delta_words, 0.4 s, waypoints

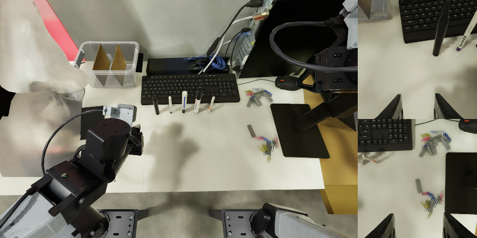R 276 256 223, -1 89 46, 100 0 2, 44. L -138 446 206, 7 61 79, 99 2 -10, 30. Camera 572, 0 88 47, 100 0 0

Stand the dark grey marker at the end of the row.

R right 0 tipaway 0 open 1 L left 1 up 14 away 5 tipaway 2 ccw 1 tipright 1 open 1
